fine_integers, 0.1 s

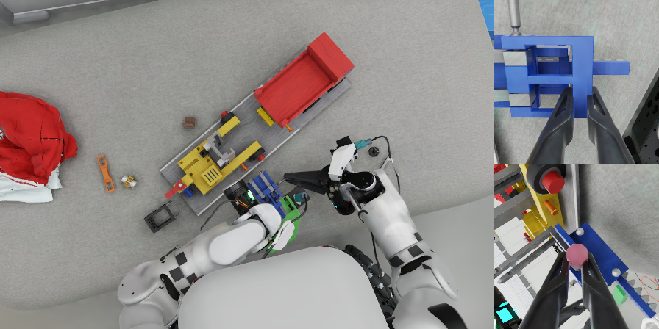R 247 -96 49, 34 80 -49, -54 -26 -80, 9. L 197 -45 50, 18 -31 -93, -92 -38 -5, 10. Camera 204 9 1023, 9 -3 -100, -22 -97 1
24738,-9612,4871,-19119,8175,-6,920,19671,-4523,4983,24338,-16503,4928,975

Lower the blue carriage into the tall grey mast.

24516,-9254,4774,-19157,8170,27,0,19672,-4528,4985,24361,-16507,4906,0
